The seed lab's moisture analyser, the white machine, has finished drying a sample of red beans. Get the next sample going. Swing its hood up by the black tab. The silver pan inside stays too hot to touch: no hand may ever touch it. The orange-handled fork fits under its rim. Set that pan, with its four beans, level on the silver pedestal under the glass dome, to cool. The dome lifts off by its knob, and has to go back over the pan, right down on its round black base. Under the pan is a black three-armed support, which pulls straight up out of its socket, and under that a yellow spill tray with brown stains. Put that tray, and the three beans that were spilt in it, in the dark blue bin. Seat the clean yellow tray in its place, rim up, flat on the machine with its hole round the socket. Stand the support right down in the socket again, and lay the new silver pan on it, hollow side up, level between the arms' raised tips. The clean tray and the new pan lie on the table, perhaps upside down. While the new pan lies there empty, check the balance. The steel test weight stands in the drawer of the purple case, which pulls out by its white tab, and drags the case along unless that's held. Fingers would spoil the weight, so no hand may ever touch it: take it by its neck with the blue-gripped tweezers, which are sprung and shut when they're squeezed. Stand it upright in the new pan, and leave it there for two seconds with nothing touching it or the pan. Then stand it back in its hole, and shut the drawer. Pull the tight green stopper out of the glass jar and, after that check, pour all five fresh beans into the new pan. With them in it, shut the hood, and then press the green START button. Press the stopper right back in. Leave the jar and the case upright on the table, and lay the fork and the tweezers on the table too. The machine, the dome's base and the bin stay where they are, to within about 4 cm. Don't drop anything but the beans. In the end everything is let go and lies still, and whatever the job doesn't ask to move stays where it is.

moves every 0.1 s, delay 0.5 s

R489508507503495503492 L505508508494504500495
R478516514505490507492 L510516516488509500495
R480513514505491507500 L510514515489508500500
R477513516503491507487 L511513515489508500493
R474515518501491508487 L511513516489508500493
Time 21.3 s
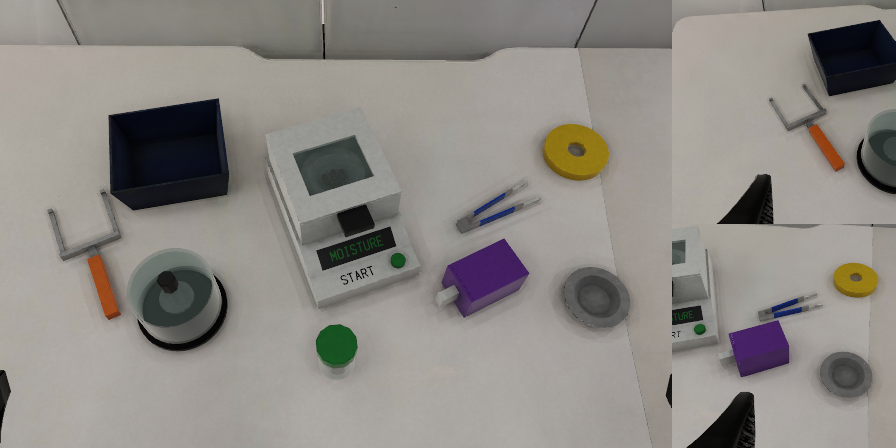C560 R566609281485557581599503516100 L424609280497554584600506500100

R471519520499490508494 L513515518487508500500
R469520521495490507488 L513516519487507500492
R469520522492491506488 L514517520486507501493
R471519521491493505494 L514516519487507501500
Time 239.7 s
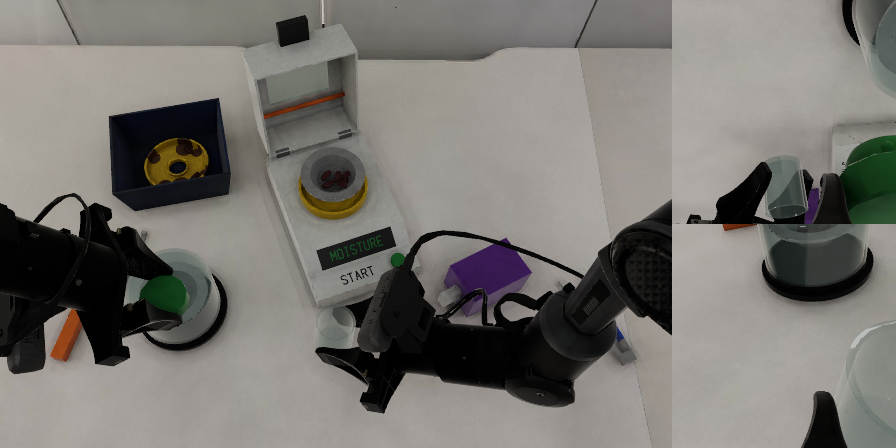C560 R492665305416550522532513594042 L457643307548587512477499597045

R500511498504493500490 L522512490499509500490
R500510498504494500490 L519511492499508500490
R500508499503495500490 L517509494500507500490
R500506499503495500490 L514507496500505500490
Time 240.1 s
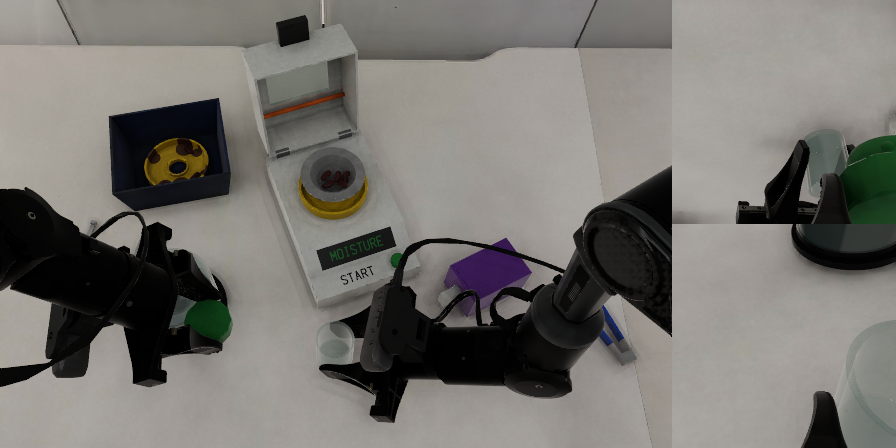C560 R492671303415551514520507598042 L467648302550587503494500600045

R500504499502497500490 L509505498
R501502499 L508505499500502500490
R501502499 L508505498500503500490
L509505498500503500490
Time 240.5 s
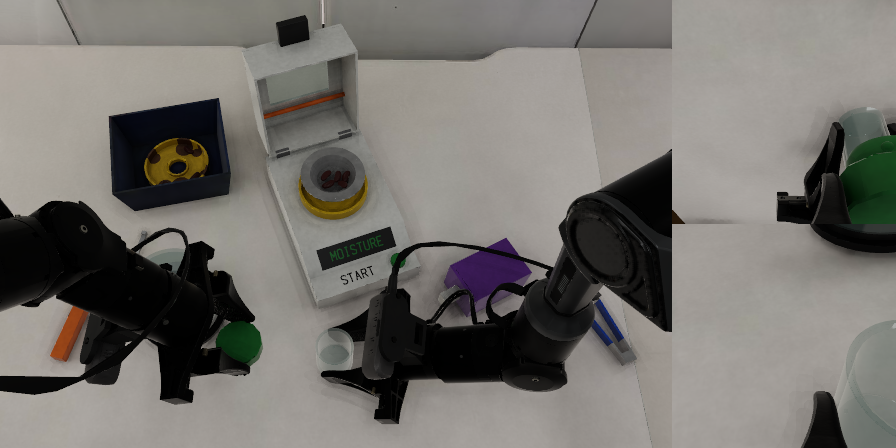C560 R492675303415552509512503599042 L474652298549587496507501600045

L510505497500503500490
L509505497500503500490
L507504499
L504503500
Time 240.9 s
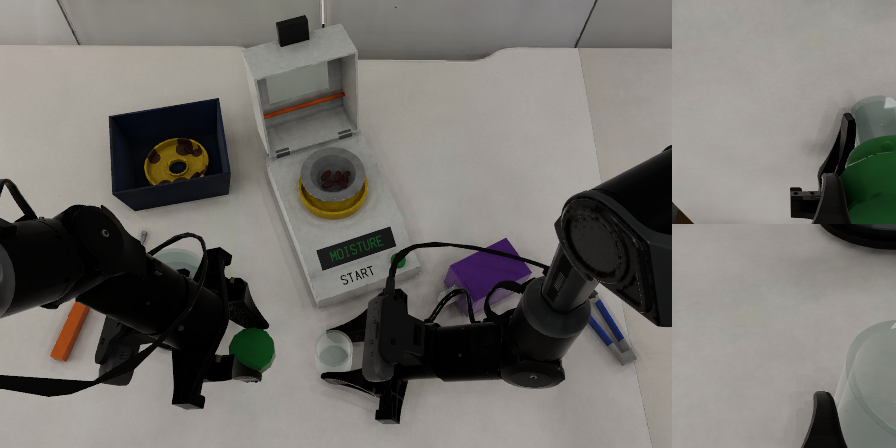C560 R491676303415552508510502599042 L476653297549587494511501599045

L503503501
L502502500
L502502500
L502502500
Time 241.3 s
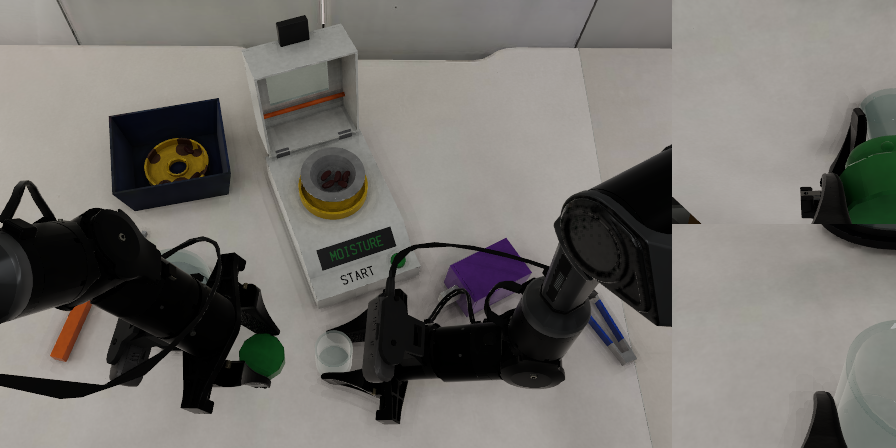C560 R491676303415552508510501599042 L479654296548587492515501599045

L502502500
hold
hold
hold
hold
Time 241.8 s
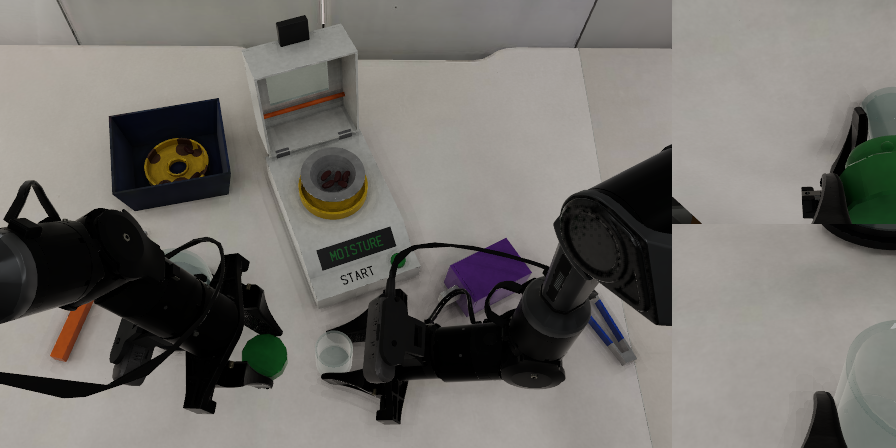C560 R492676303415551508510501600042 L479654296548587492515501599045

L511501505
L523502509
L531502513
L534502515499498500490
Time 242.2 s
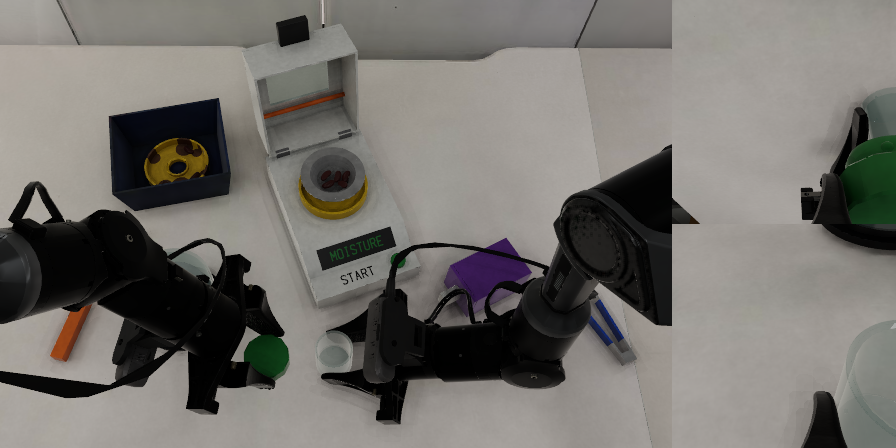C560 R492676303415551508510501600042 L479654296548587492515501599045

L529502513
L524503510
L515508506
L509512504
L504514502
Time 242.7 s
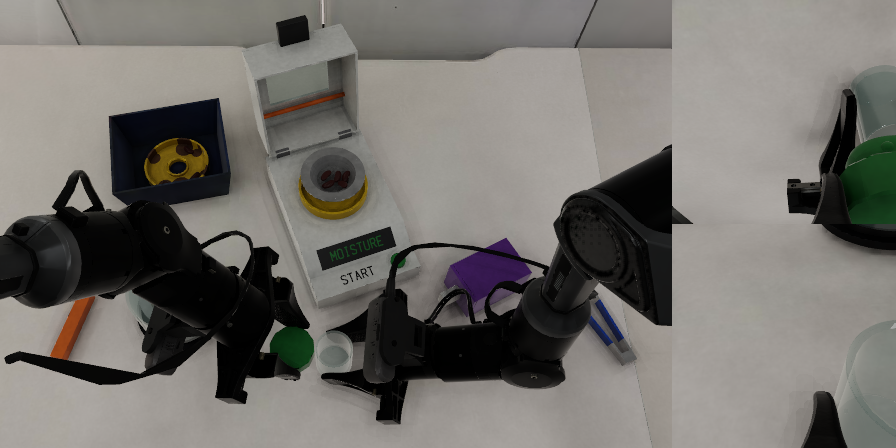C560 R492676303415551508510501600042 L487655299549587492517500599045

L502514502
L501509501
L500504501
L499502499
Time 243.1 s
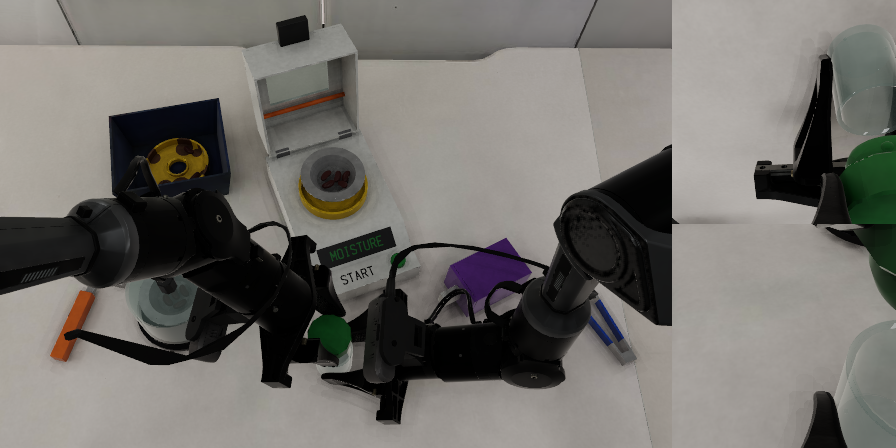C560 R492676303415551508510501600042 L495658302548587491516501599045

L499501499
L498501499
L498501498
L498505499
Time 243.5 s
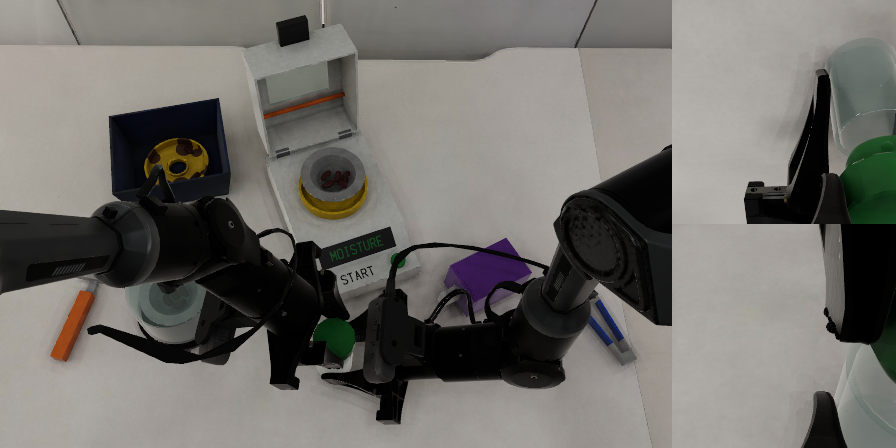C560 R492676303415551508510501600042 L496661303548587492515501599045

L498508499
L498511499
L498512499
L498513499
L497513499499500502490
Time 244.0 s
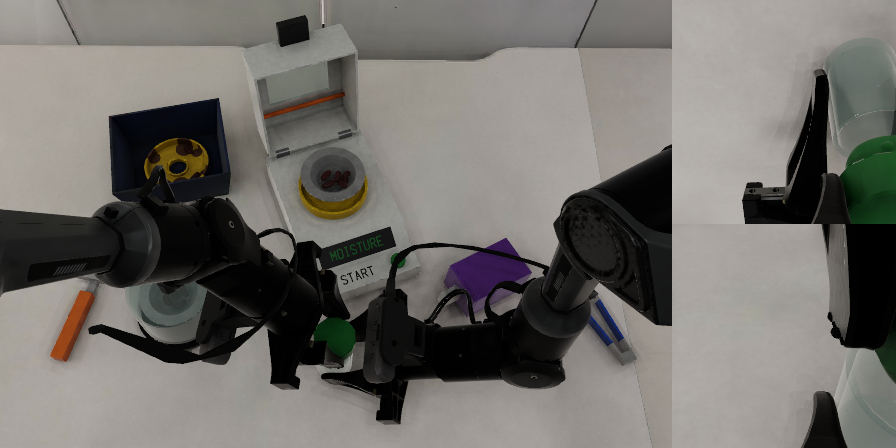C560 R492676303415551508510501600042 L496661303549587492515501599045

L497512500
L497513500
L497513500500500503490
L496514500500500504490
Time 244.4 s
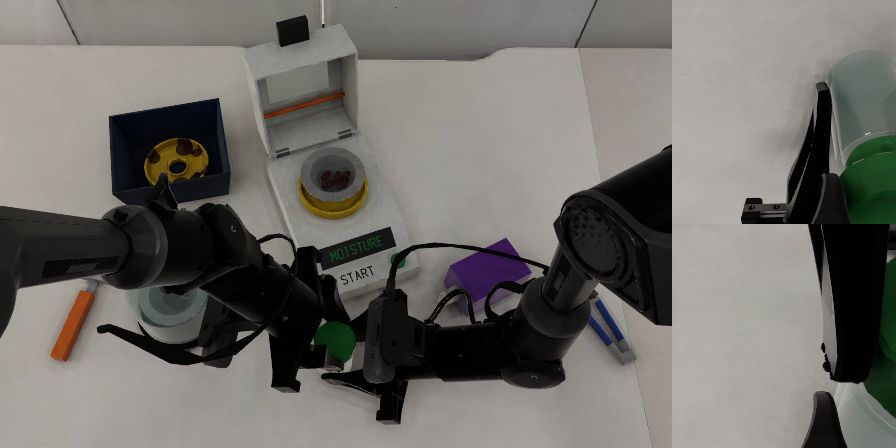C560 R492676303415551508510501600042 L496664303549587492515501599045

L495517499500500504490
L496516499500500504490
L495516499500500504490
L495516499500500504490
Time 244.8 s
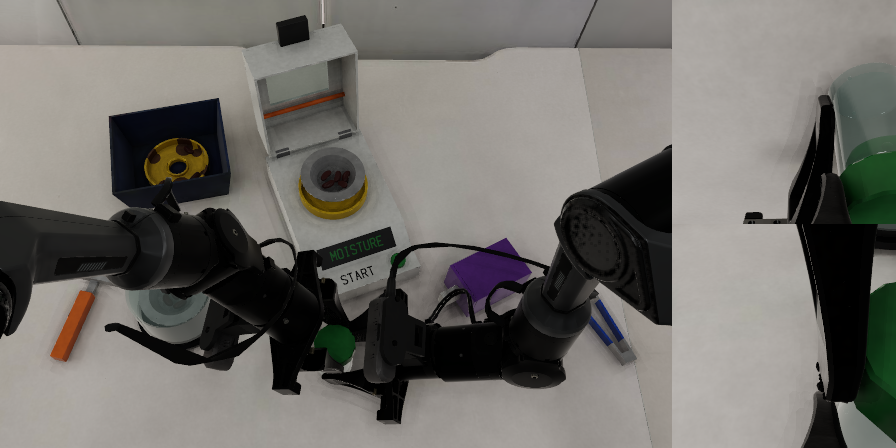C560 R492676303415551508510501600042 L496666303548587492515501599045

L495516499500500504490
L495516499500500504490
L495516499500500504490
L495516499500500504490
L495516499500500504490
L495516499500500504490
L495509499500500504524
L495502499500500504524
R500500500500500500528 L495503499499500504520
R500500500500500500528 L497499499
R500500500500500500522 L500498499
R500498501 L501497499
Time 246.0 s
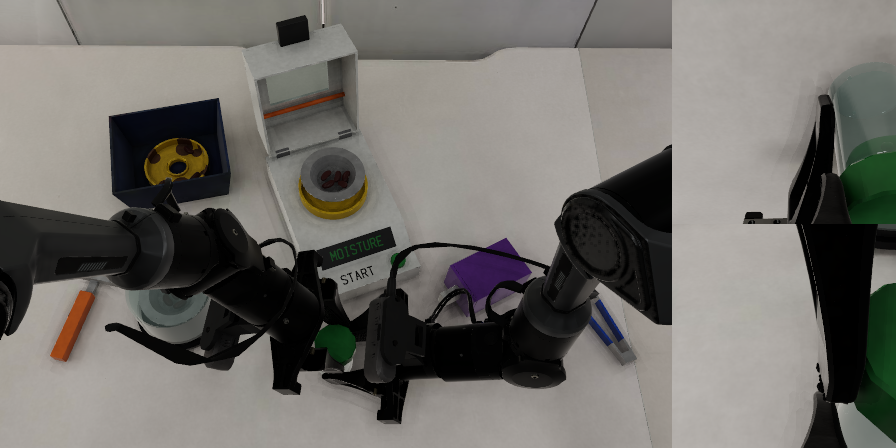C560 R492676303415551508510501600042 L496666303549587492515501599047

R500498501 L501497499
R499498501 L501497499
R499498501 L501498499
R499498501 L501498500
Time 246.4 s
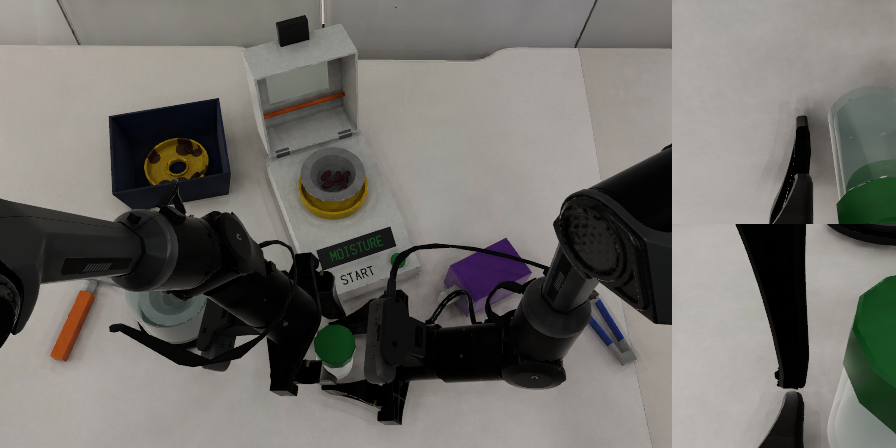C560 R492676303415552507510501600067 L495668303545589492515501599068

R499498501
R507488500 L500486501501501500500
R514477499 L499473502502502501500
R519469498 L496468509506507502500
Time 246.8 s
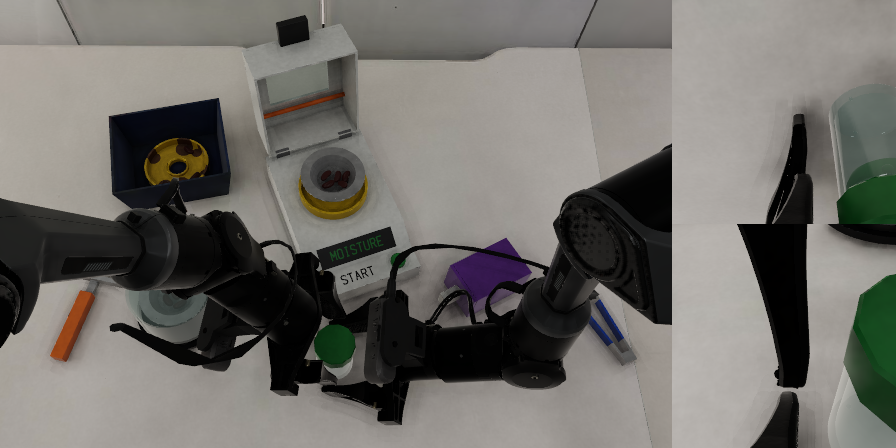C560 R492676303415552507510501600067 L495668303545589492515502599068

R522468495 L493469515510512504500
R524471496500500500500 L491473520513516506500
R525473497500502499500 L489474524515517507500
R531479500499506499500 L488478526515516506500
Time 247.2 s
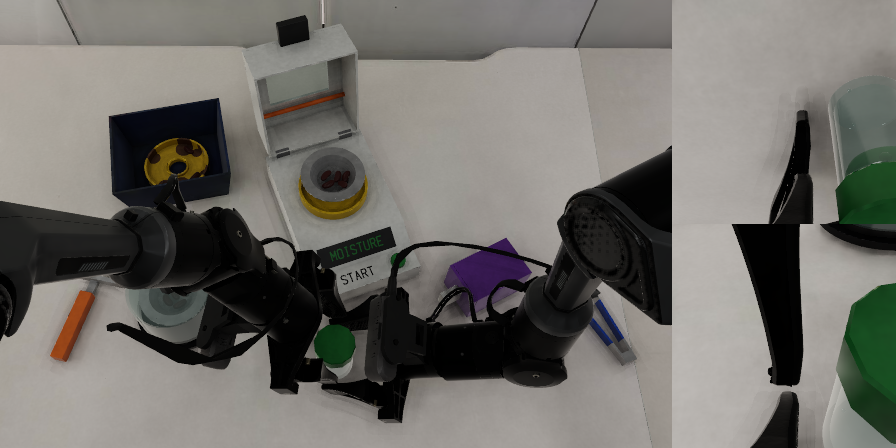C560 R493674304415551508510501600067 L495665303545589492516501599068

R537483503499510499500 L488480527514516506500
R531490503499509500500 L491487520511512504500
R531490504500511500500 L492489519510512504500
R534488505500512500500 L492489520510512504500
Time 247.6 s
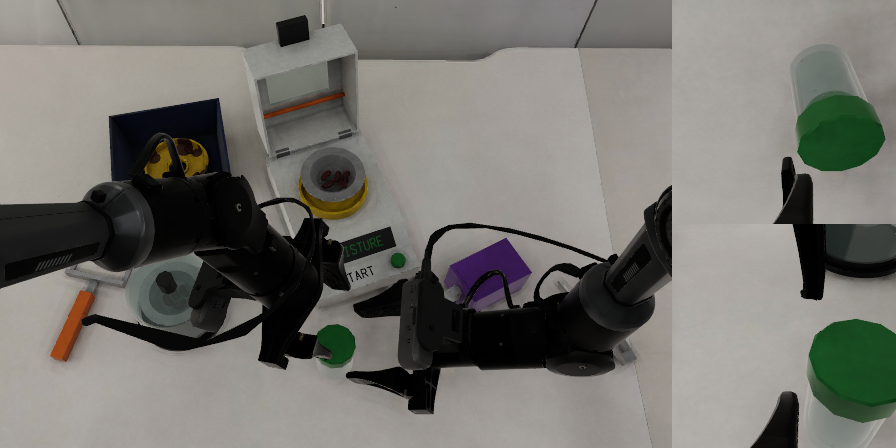C560 R501662304414550510511500599067 L494653309540592496533489594068

R537486507501513501500 L492488522511513504500
R538486506500513501500 L492489523511513504494
R538485506500513501500 L491489524512513504494
R537485505500513502500 L492489524511513504500
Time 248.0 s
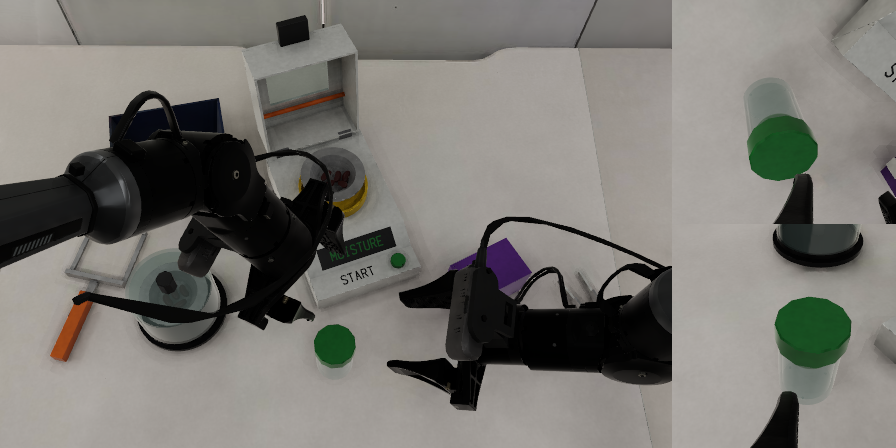C560 R512658305417552519523501597067 L491648315535593503547480586068

R537485505500513502500 L491490524511514504491
R538485505500514501500 L492490525511514505491
R535485505500513501500 L492492524511513505495
R535486505500513502500 L491492528513515505491
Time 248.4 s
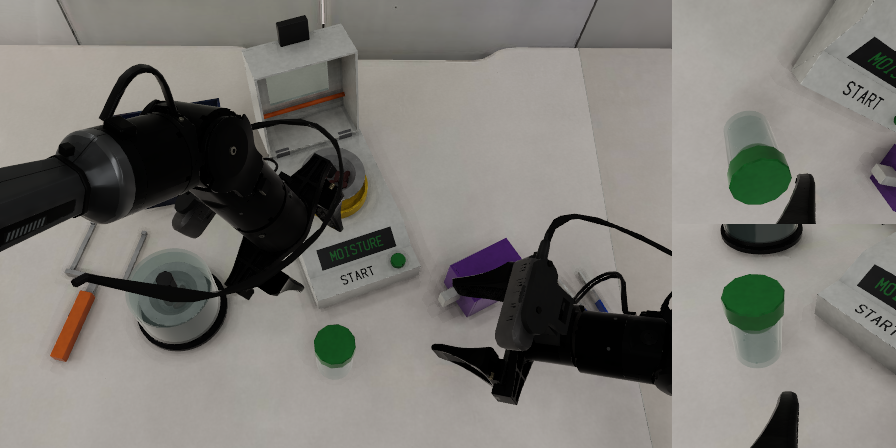C560 R526654308422552533539500592067 L490644322533594509559472576063

R536486505500513502500 L489491531514517506492
R530488504500511502500 L489489535516519506489
R523489503500508502500 L489488537516520507492
R512492502501504501500 L489489537516520507490
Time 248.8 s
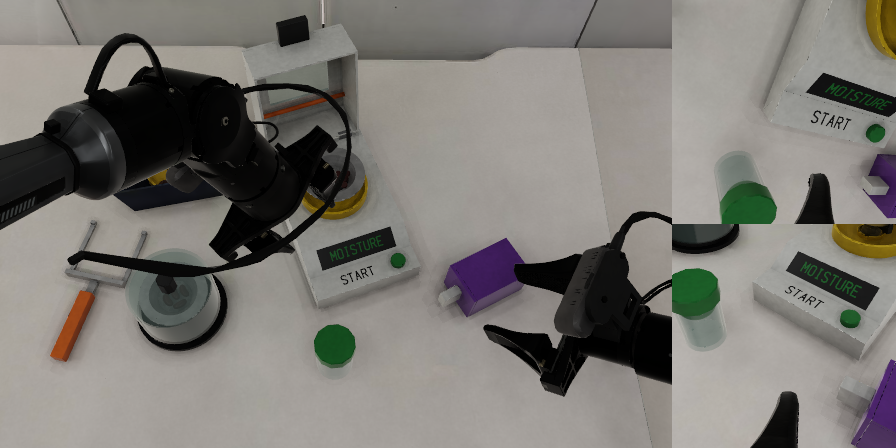C560 R540650311429552546554500584067 L488640329531594515571467563055

R505494501 L489489537517520507493
R500495501 L489490537517520507490
R499496502 L489489539517519506492
R499496502 L490488540518519506489
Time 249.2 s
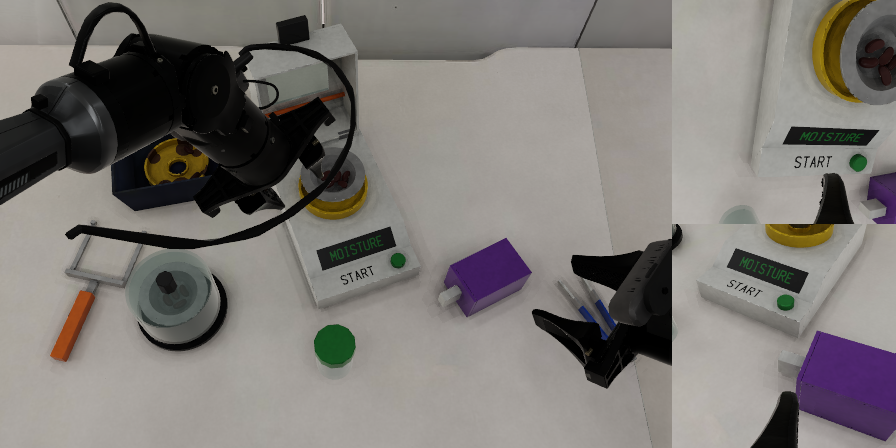C560 R550647312435553555565501576067 L485636338530593523581463545042

R499496501 L490487540518519506492
R499497501 L492487540517519505488
R500498501 L492487539517519505491
L492488539517519505490
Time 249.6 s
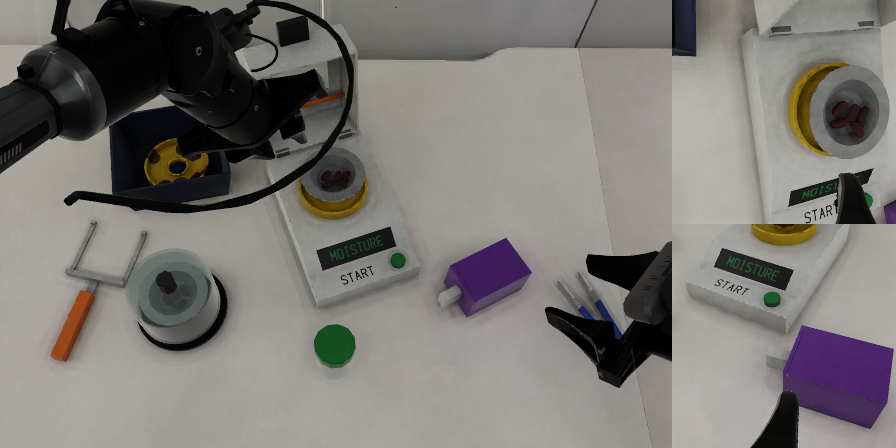C560 R552646312436553556567501574067 L482632348530590531591463519030

L492488539518519505494
L492489540518519504492
L491489540518519504495
L491490540518518504500
